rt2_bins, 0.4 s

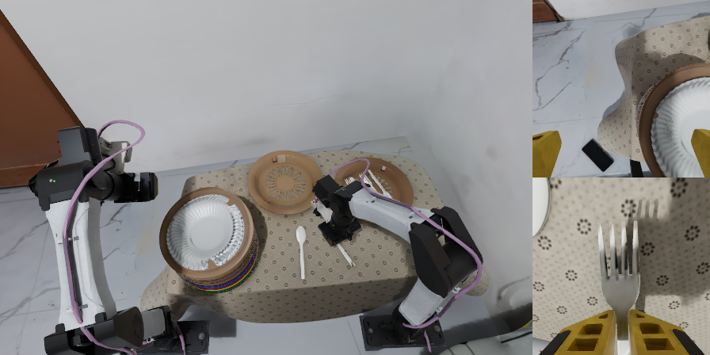R 248 -160 47, -2 -1 -100, 47 -88 0, 9. L 278 362 317, 50 2 -87, 2 -100 -1, 94. Camera -118 43 943, 55 0 -83, -3 -100 -1

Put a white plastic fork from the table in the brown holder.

0 128 128 128 130 127 128 255 128 128 128 128 128 128 0
